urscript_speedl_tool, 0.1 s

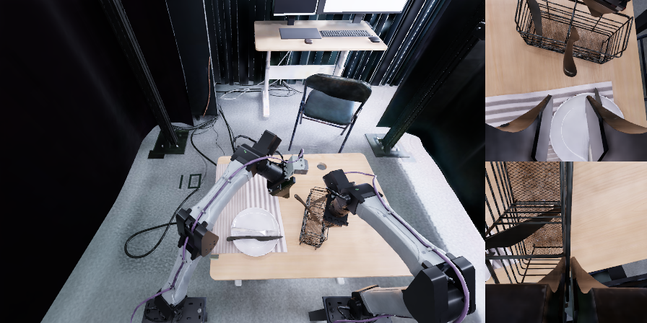R 304 757 302, 8 97 23, 94 0 -35, 5. L 145 644 377, 77 62 -12, -10 -8 -99, 36. Camera 878, -2 78 62, 100 2 0

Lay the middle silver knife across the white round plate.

speedl(in_tool([0.000, 0.000, 0.000, 0.00, 0.00, 0.00]), a=5) # right
rq_move(255) # right
speedl(in_tool([0.005, 0.004, 0.013, 0.03, 0.01, -0.02]), a=5) # left
rq_move(146) # left
